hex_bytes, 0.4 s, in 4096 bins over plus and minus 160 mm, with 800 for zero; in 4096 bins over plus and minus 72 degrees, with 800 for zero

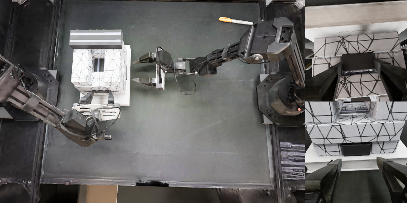R -69 888 322, -98 17 0, 0 0 100, 61. L -184 848 223, 0 63 78, -100 -1 1, 55. Camera 941, -1 97 23, 100 1 0

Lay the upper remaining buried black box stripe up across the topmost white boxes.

8008008008008008000018567F679F80080080037A
